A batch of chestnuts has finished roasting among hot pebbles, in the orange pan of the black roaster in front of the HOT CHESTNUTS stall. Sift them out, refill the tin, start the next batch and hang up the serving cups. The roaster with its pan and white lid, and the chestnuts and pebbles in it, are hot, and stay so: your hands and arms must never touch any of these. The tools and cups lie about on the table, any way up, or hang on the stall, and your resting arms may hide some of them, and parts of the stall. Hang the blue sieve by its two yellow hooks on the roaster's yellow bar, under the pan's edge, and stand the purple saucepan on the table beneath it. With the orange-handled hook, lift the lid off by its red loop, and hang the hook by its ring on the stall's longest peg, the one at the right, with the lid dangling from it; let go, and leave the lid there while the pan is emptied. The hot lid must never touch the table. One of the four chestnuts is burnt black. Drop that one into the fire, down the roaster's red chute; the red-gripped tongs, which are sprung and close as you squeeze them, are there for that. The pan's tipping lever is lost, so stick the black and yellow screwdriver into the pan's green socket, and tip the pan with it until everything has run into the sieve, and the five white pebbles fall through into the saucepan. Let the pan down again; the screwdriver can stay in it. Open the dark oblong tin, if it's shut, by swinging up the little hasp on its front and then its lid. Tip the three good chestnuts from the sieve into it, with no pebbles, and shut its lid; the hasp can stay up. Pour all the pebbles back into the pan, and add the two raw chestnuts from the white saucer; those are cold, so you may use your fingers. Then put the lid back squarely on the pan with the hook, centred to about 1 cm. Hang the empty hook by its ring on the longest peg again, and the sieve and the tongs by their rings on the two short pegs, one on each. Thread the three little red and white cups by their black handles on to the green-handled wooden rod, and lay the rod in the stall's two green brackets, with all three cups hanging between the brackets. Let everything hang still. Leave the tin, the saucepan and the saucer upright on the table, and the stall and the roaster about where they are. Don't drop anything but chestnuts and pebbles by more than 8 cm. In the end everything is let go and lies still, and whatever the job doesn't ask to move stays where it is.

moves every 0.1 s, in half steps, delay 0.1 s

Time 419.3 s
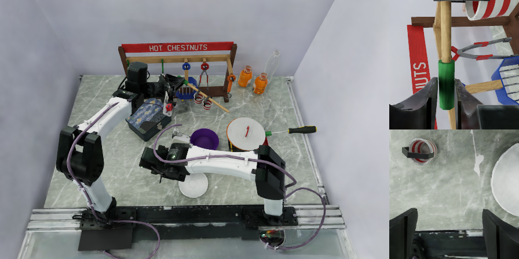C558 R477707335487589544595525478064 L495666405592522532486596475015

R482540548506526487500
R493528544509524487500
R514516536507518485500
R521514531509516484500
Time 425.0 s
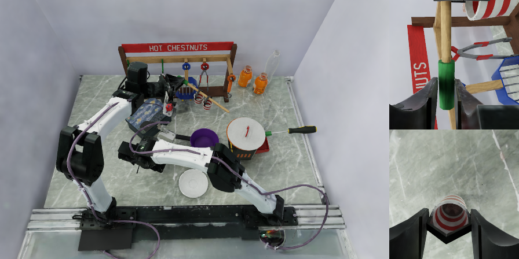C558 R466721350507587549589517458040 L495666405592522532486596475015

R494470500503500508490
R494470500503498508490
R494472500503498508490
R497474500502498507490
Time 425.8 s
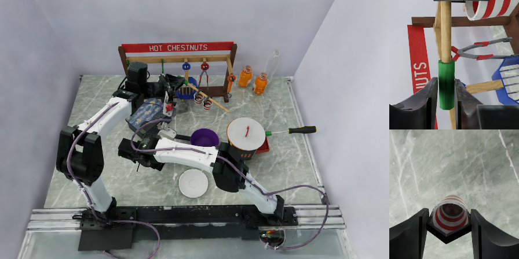C558 R465716351502586551588523458040 L495666405592522532486596475015

R501508498
R501508498
R501508498
R501508498
R501508498
R501508498
R501508498
R515508495497494497490
R530508489494488495490
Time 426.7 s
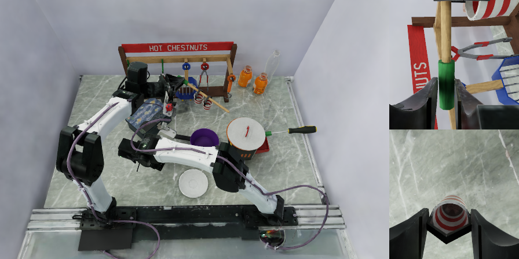C558 R465717351503586551588521459040 L495666405592522532486596475015

R553500485490482494490
R557472486490478499490
R562450490490474505490
R566444491490470505490
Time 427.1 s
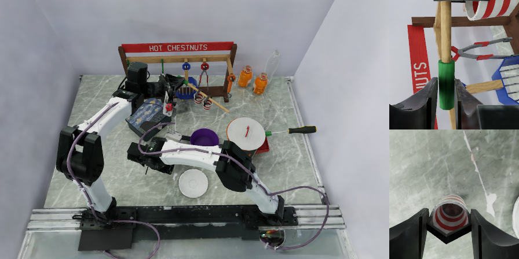C558 R475721347507589545593511464040 L495666405592522532486596475015

R551456494492474503490
R552462495492472503490
R555466495493472502490
R572466494492470501490
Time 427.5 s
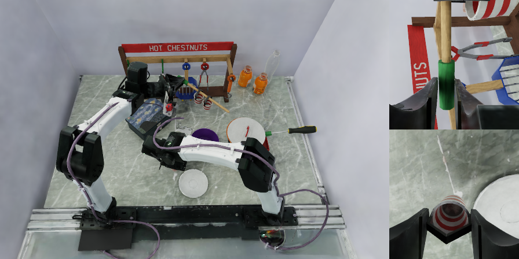C558 R486716346502591541597509475040 L495666405592522532486596475015

R548464497495476503490
R546456503498474506490
R548456502498470506490
R548466500496472505490
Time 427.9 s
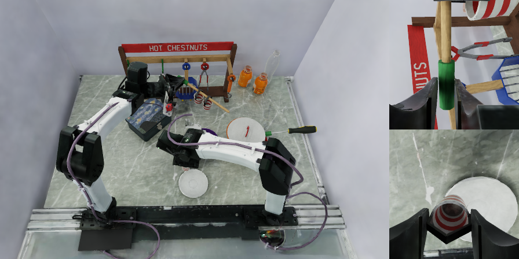C558 R496711344498593538599507487040 L495666405592522532486596475015

R546456505499470507490
R534452506502468510490
R537442509505460510490
R541428514508454512490
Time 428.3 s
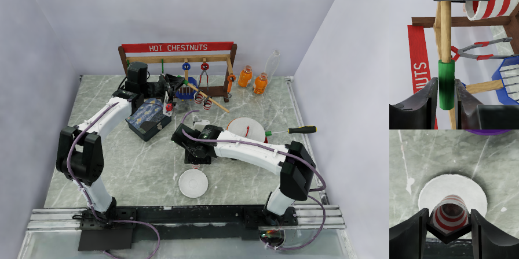C558 R505705344492593536600508499040 L495666405592522532486596475015

R537412522512448516490
R536404526514444517490
R539402526517440514490
R546402524516438512490
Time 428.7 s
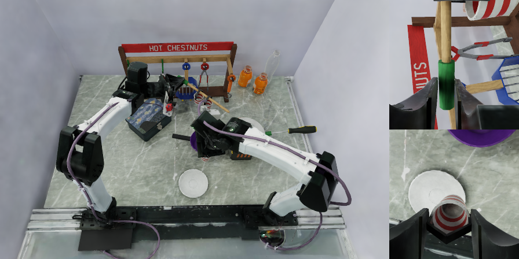C558 R514693347479590537597515520040 L495666405592522532486596475015

R558406522516436506490
R569404521517434504490
R572420523517438499490
R570436524515440498490
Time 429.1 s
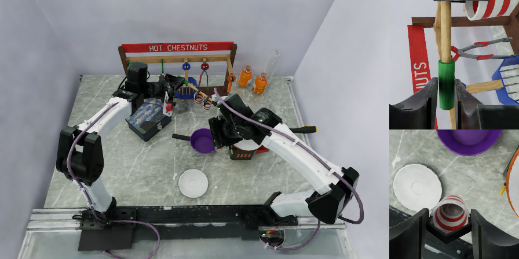C558 R526680351468587537589515543040 L495666405592522532486596475015

R551454518511448496490
R541464523508452497490
R536466526508456497490
R530470542510462498490
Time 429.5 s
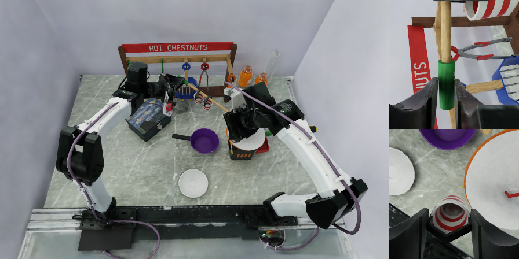C558 R538675355465587534580509560040 L495666405592522532486596475015

R523478549507468498490
R508484539506474500490
R487486534503480503490
R471484528505486504490
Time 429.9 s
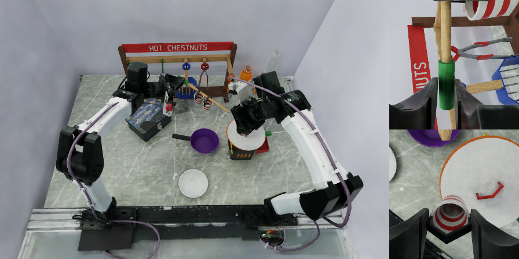C558 R544674360465588531573505569040 L495666405592522532486596475015

R464482529505490507490
R469484526505494507490
R469486523505494507490
R469484523505496507490
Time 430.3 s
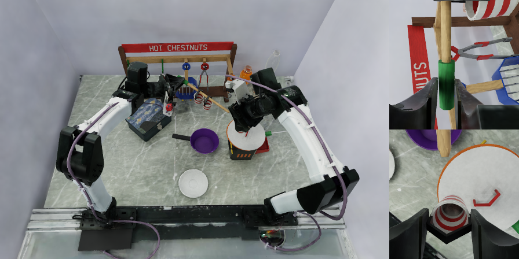C558 R543674362464589530570505571040 L495666405592522532486596475015

R466482526506496508490
R465482528506496508490
R467484529506498508490
R469482529506498508490
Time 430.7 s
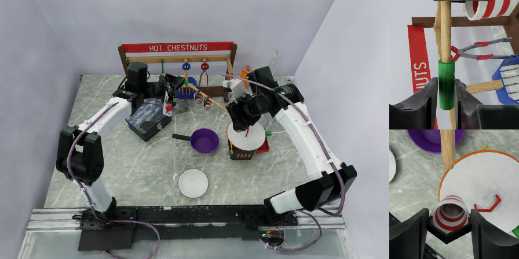C558 R541674363464589529569505572040 L495666405592522532486596475015

R473482525506500508490
R477482523506500508490
R477482520506500508490
R477482520506500508490
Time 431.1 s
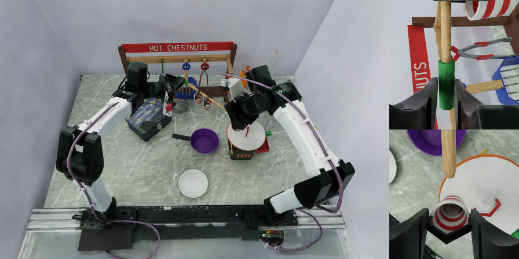C558 R540674364464589528569505573040 L495666405592522532486596475015

R479482518506500508490
R483486517506500508490
R488490511505500507490
R492494506
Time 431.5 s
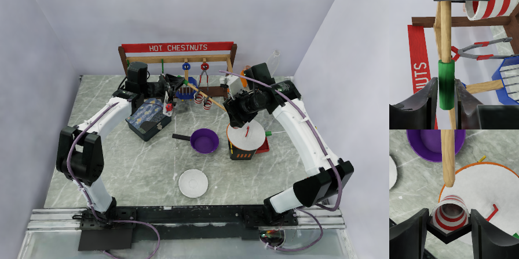C558 R538672366462588530569504573040 L495666405592522532486596475015

R493496502
R497498500
hold
hold
